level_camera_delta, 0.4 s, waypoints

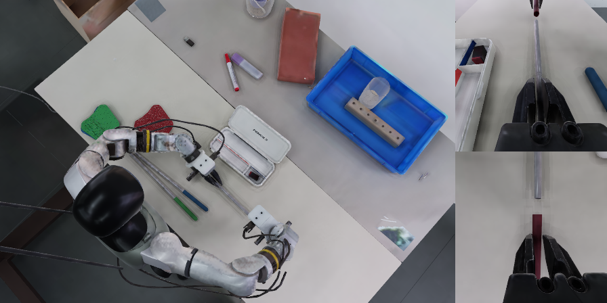R 120 1392 114, -18 97 17, 71 1 70, 12. L -22 1412 256, 63 45 -63, -70 0 -71, 7. Camera 1431, 1 97 25, 100 -1 0

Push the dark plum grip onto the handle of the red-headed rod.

R493508509501498501495 L500500500500500500494
